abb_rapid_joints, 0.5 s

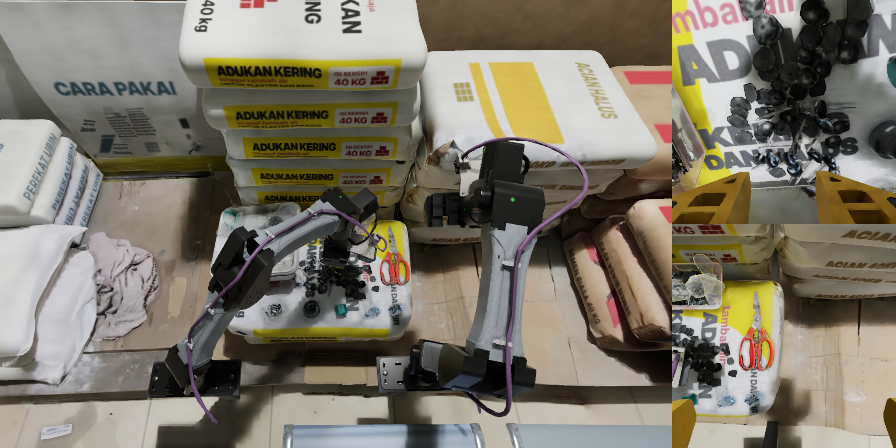R joints -13 76 97 -83 -5 -12, 273 -316 381, 47 -2 -88, 0 -100 2, 93. L joints -50 134 115 -72 0 51, 294 -75 125, 0 0 -100, -98 19 0, 29. Camera -113 -43 1036, 48 -3 -88, -2 -100 2
T_ROB_R: MoveAbsJ [-12.5,76.1,97.0,-83.0,-4.8,-11.5], vmax, fine, tool0;
T_ROB_R: g_MoveTo 93.0;
T_ROB_L: MoveAbsJ [-49.9,133.8,115.5,-71.9,0.2,51.2], vmax, fine, tool0;
T_ROB_L: g_MoveTo 29.1;

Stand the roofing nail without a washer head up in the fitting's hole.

T_ROB_L: MoveAbsJ [-45.1,146.6,123.3,-76.6,-6.6,79.0], vmax, fine, tool0;
T_ROB_L: g_MoveTo 11.6;
